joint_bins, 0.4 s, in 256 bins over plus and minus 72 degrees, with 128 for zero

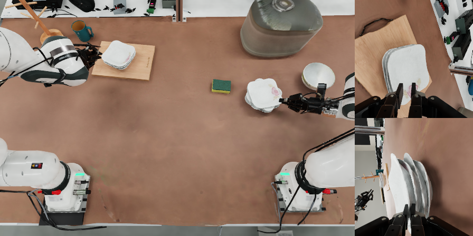R joints 1 22 -33 -153 82 100 -79, 365 -505 73, 36 84 -41, -22 -35 -91, 7. L joints 0 7 -13 -135 -123 166 53, 579 408 167, 64 -38 -67, 53 -42 74, 18. Camera -92 7 1032, 36 1 -93, 0 -100 -1

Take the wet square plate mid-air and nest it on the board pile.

128 127 128 128 128 128 128 1 128 128 128 128 128 128 128 52
